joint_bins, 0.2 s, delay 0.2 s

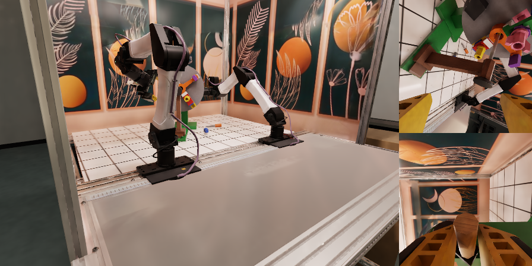R joints 3 137 102 37 -68 92, 578 -130 211, 34 94 0, -1 1 -100, 21. L joints 8 75 67 -57 58 -28, 284 200 256, 33 -81 -49, 16 -46 87, 78. Camera -667 608 328, 80 -54 -26, -55 -83 0

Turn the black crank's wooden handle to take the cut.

128 129 128 129 128 129 49 128 128 128 128 128 128 216
